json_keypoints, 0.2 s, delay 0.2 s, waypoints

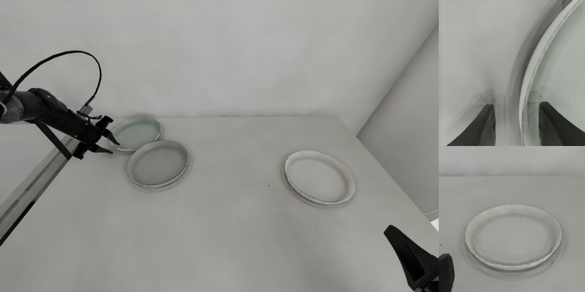R 177 -282 156, 97 7 -23, 7 -100 -2, 88. L 501 382 22, 32 -22 -92, 79 -47 39, 27. Camera 87 21 430, 71 0 -70, 0 -100 0
{"right": {"points": [60.8, -291.0, 183.5, 173.3, -228.4, 156.6, 181.1, -336.1, 155.0]}, "left": {"points": [462.2, 408.7, 132.3, 519.5, 370.7, 31.2, 482.8, 392.8, 12.8]}}

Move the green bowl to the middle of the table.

{"left": {"points": [462.5, 409.0, 132.6, 509.1, 377.2, 26.3, 493.4, 386.7, 18.4]}}
